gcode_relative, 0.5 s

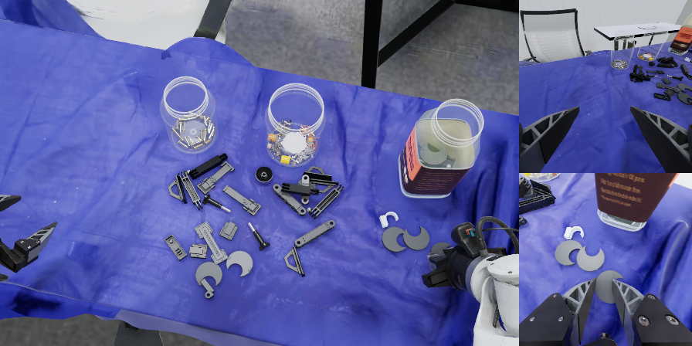R 469 -311 13, 43 27 -86, 53 -85 1, 24. L 355 394 117, 75 -33 -57, -40 -92 1, 80. Camera 116 -52 1025, 40 9 -91, 22 -98 0

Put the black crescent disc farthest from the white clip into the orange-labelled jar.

T1 G91 G1 X1.8 Y-0.2 Z23.5 A0.5 B-1.1 C1.5 S7.4
